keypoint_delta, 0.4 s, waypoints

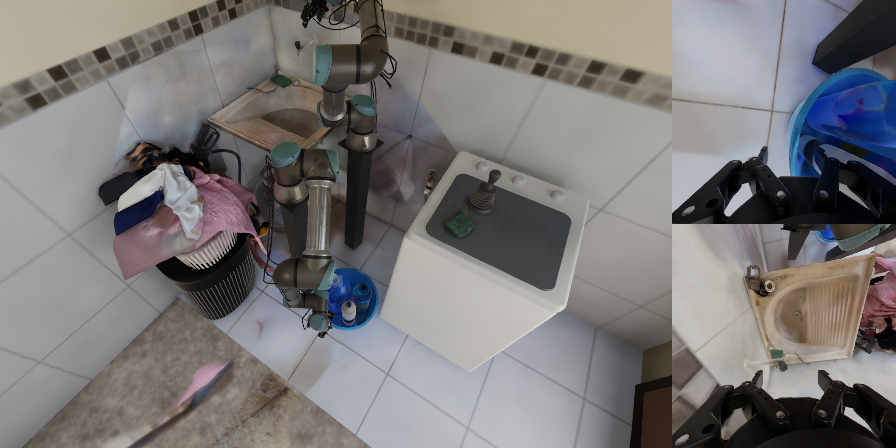R -110 574 1571, -36 87 34, -67 1 -74, 88. L -40 1739 616, 16 94 29, 41 -33 85, 76. Camera 1001, 0 79 61, 100 0 0

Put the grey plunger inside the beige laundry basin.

L520567530487510475511490525
